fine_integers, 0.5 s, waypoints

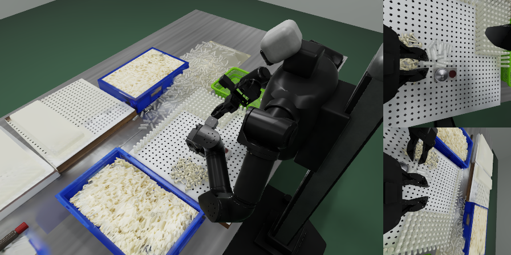R 354 -33 167, 58 25 -77, 33 -94 -6, 30. L 277 117 52, -1 -38 -93, -100 -1 1, 21. Camera -124 772 1075, 41 -55 -73, -80 -60 0
35450,-3262,16698,-27732,-4436,-9718,2972,27710,11711,5232,20229,-19889,3785,2134

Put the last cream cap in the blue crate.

35448,-3284,16697,-27730,-4426,-9719,3032,28109,16012,14722,20297,-19971,3936,2226
